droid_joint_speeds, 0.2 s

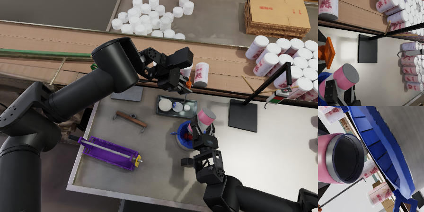R joints -31 -44 89 -109 124 47 57, 428 -98 125, 98 12 -15, -3 86 51, 63. L joints -66 35 -63 -98 30 42 -52, 498 -18 238, 5 -73 -68, -99 2 -10, 18. Camera 156 37 785, 42 6 -90, 14 -99 0

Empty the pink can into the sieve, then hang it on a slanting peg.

[-0.03, -0.05, -0.01, -0.10, -0.26, 0.00, -0.09, 0.79, 0.51, 0.81, 0.38, -1.30, 0.14, -0.39, 0.59, 1.00]
